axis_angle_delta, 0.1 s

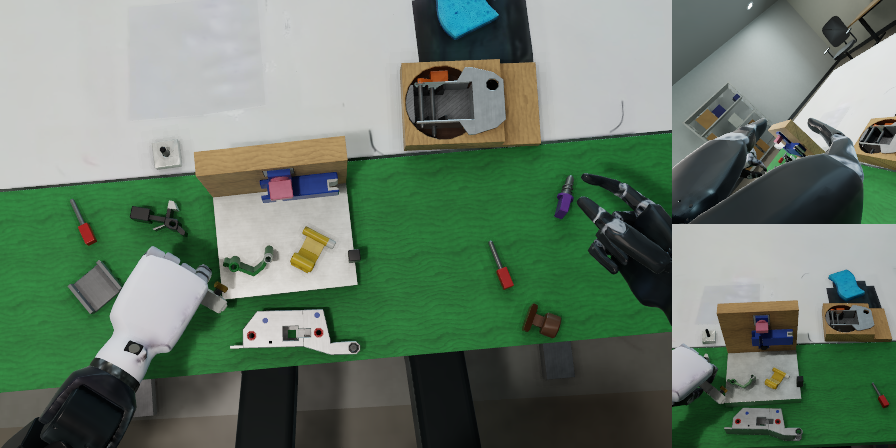R 453 -251 236, 56 82 12, 62 -32 -72, 39, tips 6 93 173, 8 149 188, -6 94 121, -25 98 124, -43 98 120. L 386 191 83, 18 -5 -98, 77 -61 17, 16, tips 4 118 162, 5 161 167, 14 113 108, 34 116 106, 51 119 104. Camera 306 23 1218, 13 -1 -99, -5 -100 0

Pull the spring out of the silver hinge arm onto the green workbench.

right position: 0.0 0.0 0.0; gripper: 4.5; thumb: 0.0 0.1 0.0; index: 0.0 -0.1 0.0; little: 0.0 0.0 0.0
left position: 0.8 1.4 -1.5; rotation: -0.61 0.61 0.50 10.8; gripper: 0.0; thumb: 0.0 -0.1 0.0; index: 0.0 0.0 0.0
